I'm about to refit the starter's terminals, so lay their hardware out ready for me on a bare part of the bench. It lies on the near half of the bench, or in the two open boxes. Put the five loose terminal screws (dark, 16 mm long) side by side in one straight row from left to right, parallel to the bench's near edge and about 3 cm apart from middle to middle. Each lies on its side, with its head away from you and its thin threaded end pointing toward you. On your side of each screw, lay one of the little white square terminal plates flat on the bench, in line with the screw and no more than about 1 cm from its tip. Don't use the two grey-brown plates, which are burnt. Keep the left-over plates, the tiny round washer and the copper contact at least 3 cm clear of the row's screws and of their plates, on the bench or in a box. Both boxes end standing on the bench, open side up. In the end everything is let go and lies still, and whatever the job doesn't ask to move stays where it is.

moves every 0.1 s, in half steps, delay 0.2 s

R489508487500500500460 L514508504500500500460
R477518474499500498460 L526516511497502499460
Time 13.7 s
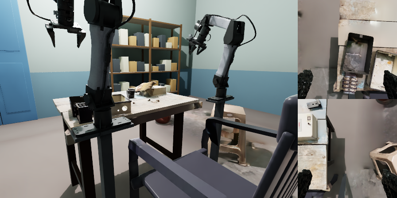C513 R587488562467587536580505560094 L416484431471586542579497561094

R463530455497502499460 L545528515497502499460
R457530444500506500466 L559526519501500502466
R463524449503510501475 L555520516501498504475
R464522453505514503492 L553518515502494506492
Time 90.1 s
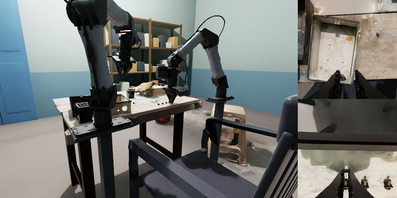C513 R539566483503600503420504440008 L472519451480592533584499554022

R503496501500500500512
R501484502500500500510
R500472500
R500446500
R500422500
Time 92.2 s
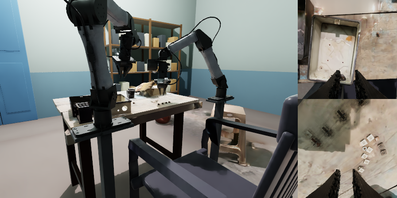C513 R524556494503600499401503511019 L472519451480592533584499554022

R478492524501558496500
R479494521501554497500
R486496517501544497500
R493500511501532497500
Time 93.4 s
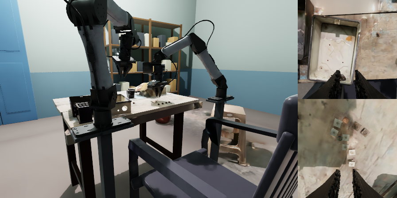C513 R520560499505600498415506552019 L472519451480592533584499554022

R487496504501504504500
R488496502501504504500
R488496502501504504500
R488496502
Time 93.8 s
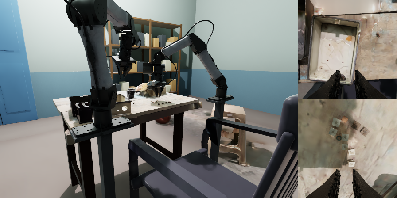C513 R520560499506600498415506553019 L472519451480592533584499554022

R488494502
R490494501
R492494501
R496496501
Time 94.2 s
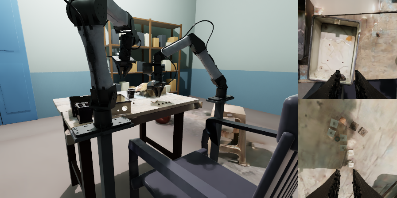C513 R519560499505600497416506554019 L472519451480592533584499554022

hold
hold
hold
hold
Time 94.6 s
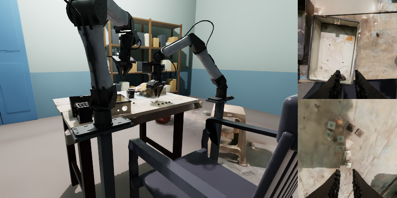C513 R518560499504600497416505555019 L472519451480592533584499554022

R501506502
R499512504502502499500
R499518504
R502524506
R504526505
R506526505
R510528505
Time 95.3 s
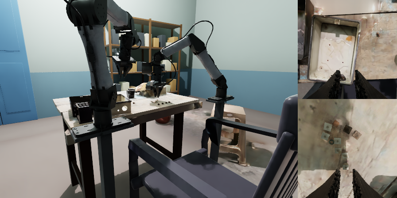C513 R517561499503600498416503555019 L472519451480592533584499554022

R514530504
R516530503
R518530503
R518526505
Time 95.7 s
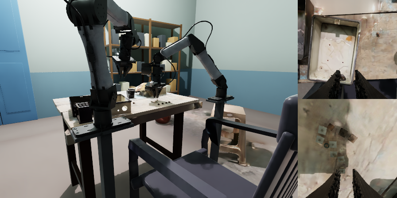C513 R516562499501600498416502555019 L472519451480592533584499554022

R520522504
R520520504
R520520504
R520518502
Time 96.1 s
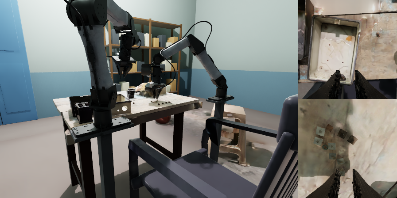C513 R516563500501600498416502555019 L472519451480592533584499554022

R516514503
R509508501
R504504501
hold
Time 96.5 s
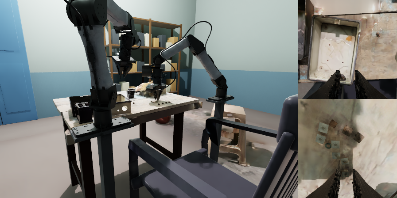C513 R518565500504600498417504555019 L472519451480592533584499554022

hold
hold
R500502500
R500504500
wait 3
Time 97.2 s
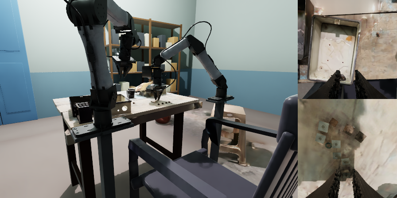C513 R518566500504600498417504555019 L472519451480592533584499554022

hold
hold
R500498500499500503480
R500498500499498503480
R500496500501498502490
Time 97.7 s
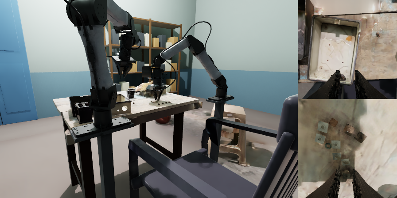C513 R518566500504600498417504555015 L472519451480592533584499554022

R500496500500500500490
R500496500500500500490
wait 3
R500496500500498500514
R500496500500500500505
R500496500
R500496500
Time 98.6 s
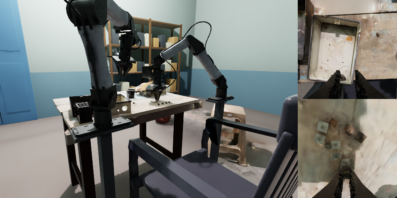C513 R518566500504600498417504555015 L472519451480592533584499554022

R500496500
R500496500
R500496500
R500496500
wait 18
R498496501
R498494501
R498494501
R497494499
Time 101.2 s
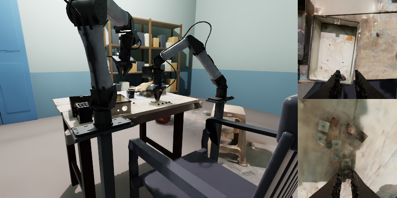C513 R518566500505600498417505555015 L472519451480592533584499554022

R496494499
R496494499
R496494499
R496494499
R497496499
hold
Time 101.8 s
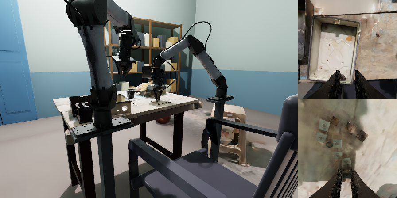C513 R518566500505600498417505555015 L472519451480592533584499554022

hold
R498498501499498503485
R500498500499498503485
R500500500501500502493
R500502500500500500493
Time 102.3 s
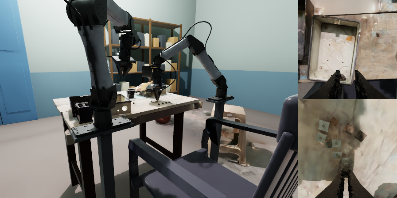C513 R518565500504600498417504555008 L472519451480592533584499554022

R502508499500500500493
R502508499
R502508499
R502508499
R502508499
R500506500
R498504501
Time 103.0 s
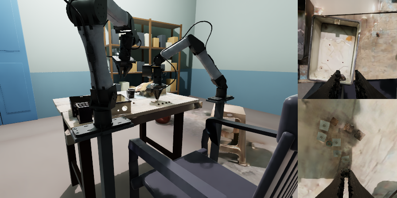C513 R518565500504600498417504555008 L472519451480592533584499554022

R496502501
hold
hold
hold
